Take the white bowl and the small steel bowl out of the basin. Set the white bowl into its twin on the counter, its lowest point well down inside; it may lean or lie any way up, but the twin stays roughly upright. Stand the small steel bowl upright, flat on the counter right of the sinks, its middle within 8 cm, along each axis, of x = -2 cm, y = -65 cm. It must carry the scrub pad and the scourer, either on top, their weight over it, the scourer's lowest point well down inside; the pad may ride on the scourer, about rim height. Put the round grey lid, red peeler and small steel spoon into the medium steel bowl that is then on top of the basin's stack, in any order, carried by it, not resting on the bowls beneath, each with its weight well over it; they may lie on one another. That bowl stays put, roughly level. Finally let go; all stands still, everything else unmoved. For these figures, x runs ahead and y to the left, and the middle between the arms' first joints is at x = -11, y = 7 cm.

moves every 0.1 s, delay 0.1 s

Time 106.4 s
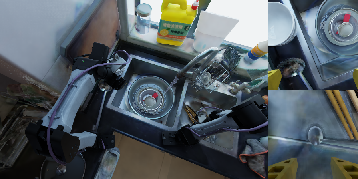C568 R599726263492596472599504486043 L475653329528591530574499432094

R506511500499496497500
R506510501500496496500
R505509501500495497500
R504508501500495497500
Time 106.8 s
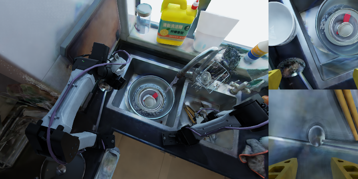C568 R598729261493595469599503488043 L475653329528591530574499432094

R505506502501496497500
R506504504501497497500
R506503505502498498500
R506503505502498498500
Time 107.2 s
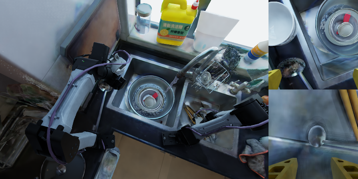C568 R598730260495595468599502490042 L475653329528591530574499432094

R505503505
R505502504
R504501504
R502501503
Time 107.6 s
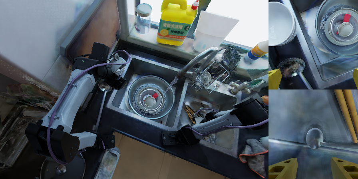C568 R599731261497595468600501491042 L475653329528591530574499432094

R501501502
hold
hold
hold
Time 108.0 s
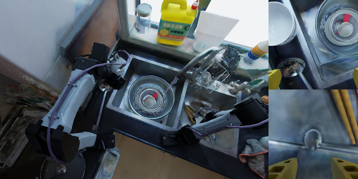C568 R599731261497595469600500492042 L475653329528591530574499432094

R500508503505503500500
R500515507511505499500
R500522506514506498500
R500524503514506497500
R501522503510503497500
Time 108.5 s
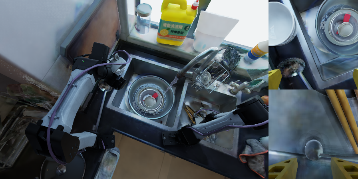C568 R599736263496597477599502488042 L475653329528591530574499432094

R503519504507501497500
R507513505505500496500
R508508504503500496500
R507504503502500497500
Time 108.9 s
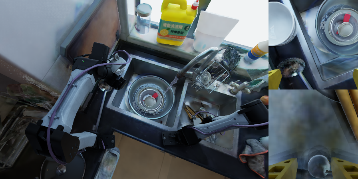C568 R598741263496598483599502487042 L475653329528591530574499432094

R505503501
R502502500501501499495
R500501500501501500495
R499501500501501500494
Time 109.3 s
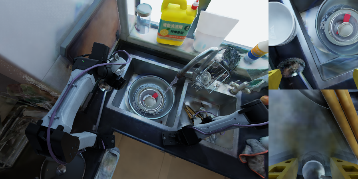C568 R599742263498599483599500488040 L475653329528591530574499432094

R499501500501501500494
R499501500501501500494
R499501499501501500494
R499501499501501500494
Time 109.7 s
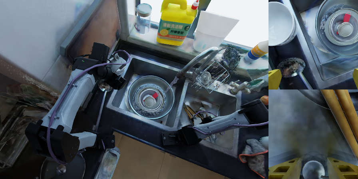C568 R599742264498599484599500488032 L475653329528591530574499432094

R499500499500501500494
R499500499500501500494
R500500500500501500494
R499500500500501500495
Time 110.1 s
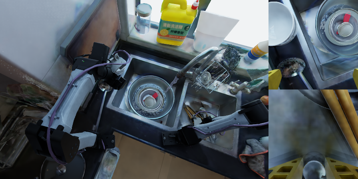C568 R599742263498599484599500488027 L475653329528591530574499432094

R500500500500501500495
R496499501500501500507
R493498502
R489497504
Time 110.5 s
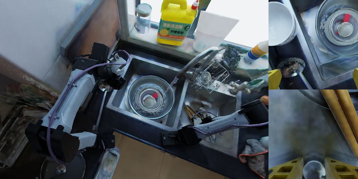C568 R599742264498599484599500487027 L475653329528591530574499432094

R485496505
R487488506
R492481505498501500500
R496471505497502499500
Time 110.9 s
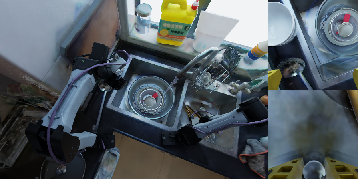C568 R595741264497599484599502488027 L475653329528591530574499432094

R497465506496502499500
R492474501496502501500
R488485495495502504500
R486494491495502505500
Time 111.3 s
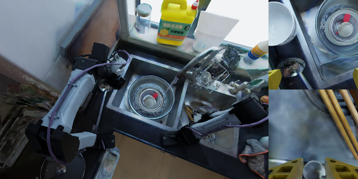C568 R597733268501599485599498488027 L475653329528591530574499432094

R490496493496501504500
R494496495497501502500
R496497496
R498497497
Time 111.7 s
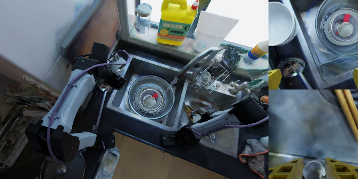C568 R594732267496598483599501487027 L475653329528591530574499432094

R500497498
R502498499
R502499500
hold
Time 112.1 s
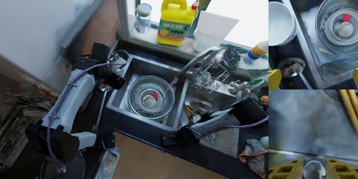C568 R593732266496598481599501486027 L475653329528591530574499432094

hold
hold
R502491512502498502500
R504481523504497506500
R501467536508495509500
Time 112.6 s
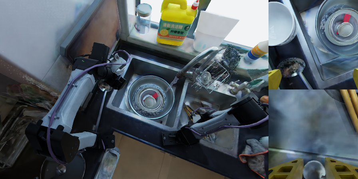C568 R593730267496598481599502488027 L475653329528591530574499432094

R497458544511494512500
R479449542515492515500
R465445538517490517500
R455443533519489515500
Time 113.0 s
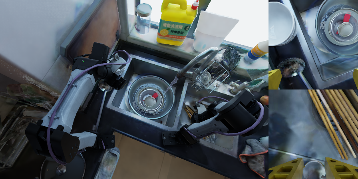C568 R597717282495600493600505498027 L475653329528591530574499432094

R453444533521488513500
R452448533523487510500
R451452532523487508500
R452462529521488507500
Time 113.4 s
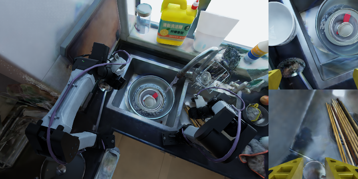C568 R586699292490598514599508514027 L475653329528591530574499432094

R453471526519489507500
R459481521515492507500
R461484521515492505500
R462484524516492503500
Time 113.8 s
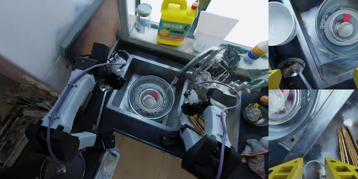C568 R572690299485594530595506530027 L475653329528591530574499432094

R466485524516493503500
R465489525515492501500
R464494526514491498500
R467496525513491496500
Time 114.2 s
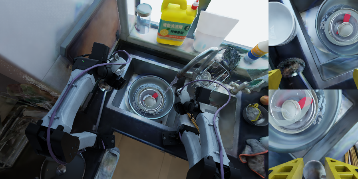C568 R559687302479590538590502544027 L475653329528591530574499432094

R471502525511494492500
R473506526509495489500
R475508525508495488500
R476512526504498488500
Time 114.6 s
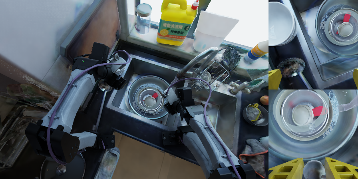C568 R547690304480590538581493559027 L475653329528591530574499432094

R476515528501499488500
R475512528501499490500
R471511533500498493500
R465513533498498495500
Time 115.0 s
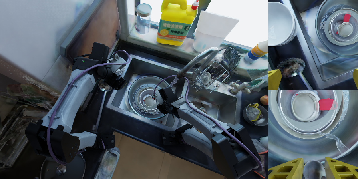C568 R541698305495596528574484566027 L475653329528591530574499432094

R467513531497498496500
R467517529495498496500
R469520527494498495500
R471522524493498494500
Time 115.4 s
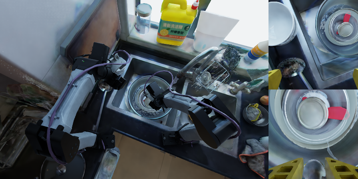C568 R531705310502598518569486571027 L475653329528591530574499432094

R473526520491498494500
R476530517490498493500
R478532514489498493500
R485523509493499496500
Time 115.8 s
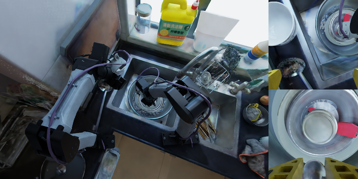C568 R522714316509599508565488575027 L475653329528591530574499432094

R491520505495499497500
R494520502496500498500
R493523504496500499500
R493523504497500499500
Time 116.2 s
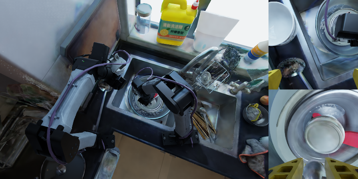C568 R520720317514599502564490576027 L475653329528591530574499432094

R493518505
R492515506
R493514506
R493514506
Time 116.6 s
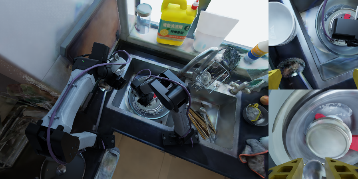C568 R520724317516599499563490577027 L475653329528591530574499432094

R494515506
R494515506
R493514506
R494511506501500502514
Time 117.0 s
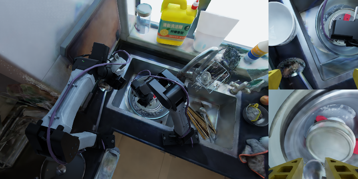C568 R520727317516599499563490577027 L475653329528591530574499432094

R494508506501500502509
R494506506
R494506506
R494506505
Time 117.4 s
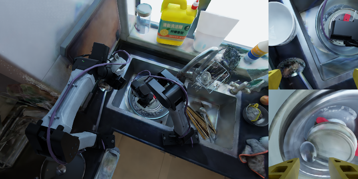C568 R519728317516599499563490577037 L475653329528591530574499432094

R495506504
R497504502
R498502500
hold
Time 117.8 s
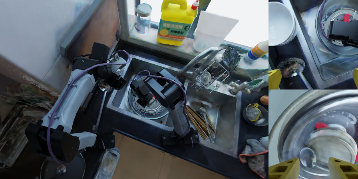C568 R518729318515599500563490577037 L475653329528591530574499432094

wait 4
R500486500
R501471500
R503456497502500506528
R503443496506500512528
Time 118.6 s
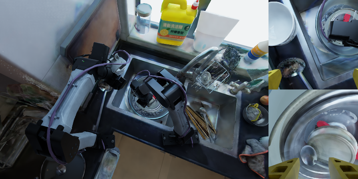C568 R518727318515599500563491577043 L475653329528591530574499432094

R506446492508499518531
R509456489508498519516
R509470491507498518523
R505476494507498517516
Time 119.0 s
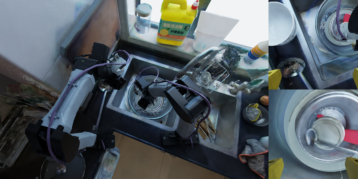C568 R520711315498600507565496576082 L475653329528591530574499432094

R499484500506497513509
R497489503505498509500
R496494505504498505500
R499495503503499503500
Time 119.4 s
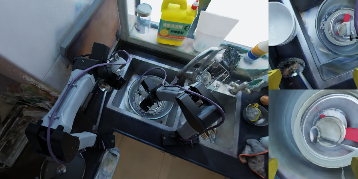C568 R521707313488599510564500577094 L475653329528591530574499432094

R501496502503499502500
R501496502502499502500
R501496502502499502500
R500496503
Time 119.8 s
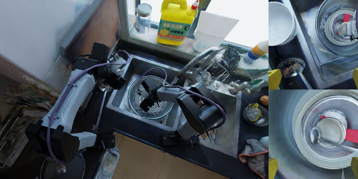C568 R521707313486598511564501577094 L475653329528591530574499432094

R500498502
hold
hold
hold
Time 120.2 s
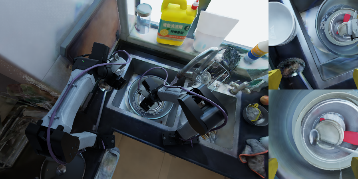C568 R520706314485598512563500578094 L475653329528591530574499432094

hold
hold
hold
hold
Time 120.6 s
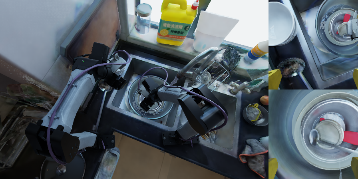C568 R521706314485598512563500578094 L475653329528591530574499432094

hold
hold
hold
hold
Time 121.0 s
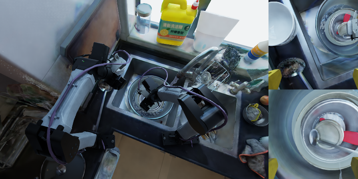C568 R521706314485598512563500578094 L475653329528591530574499432094

hold
hold
hold
hold
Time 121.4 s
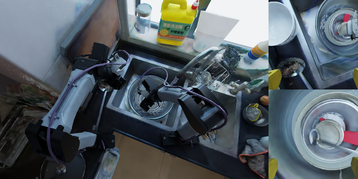C568 R521706314485598512563500578094 L475653329528591530574499432094

done
